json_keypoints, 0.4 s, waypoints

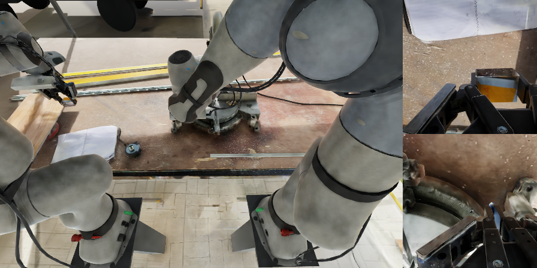R 407 27 101, 17 0 -99, -4 100 -1, 8. L 461 566 170, -1 1 -100, -11 99 1, 50. Camera -124 -26 705, 59 -1 -81, -2 -100 -1
{"right": {"points": [387.4, 26.9, 219.4, 407.9, 13.0, 101.2, 406.8, 40.8, 101.0]}, "left": {"points": [461.6, 565.1, 289.9, 457.0, 601.1, 170.3, 464.5, 531.8, 169.5]}}

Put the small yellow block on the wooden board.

{"right": {"points": [385.4, 23.5, 221.7, 405.7, 13.9, 103.4, 404.9, 33.9, 103.3]}, "left": {"points": [459.1, 642.3, 287.4, 457.2, 657.6, 167.5, 460.2, 628.5, 167.3]}}
